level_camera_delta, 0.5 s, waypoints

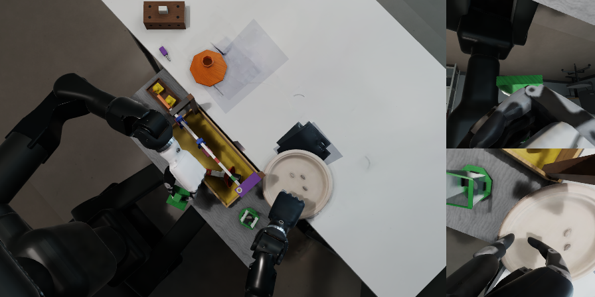R 168 1045 -58, 6 100 5, 32 -6 95, 18, tips -10 89 177, -15 128 188, -23 87 125, -40 84 125, -57 84 116. L -120 934 -42, -34 60 -72, 90 -2 -44, 16, tips 21 100 168, 22 143 173, 26 104 118, 46 107 114, 62 108 107. Camera 1102, 0 100 10, 100 0 0

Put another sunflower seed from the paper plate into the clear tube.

R554533582512536518505t500500500i500499500 L500500500501500501484t500500500i500500500
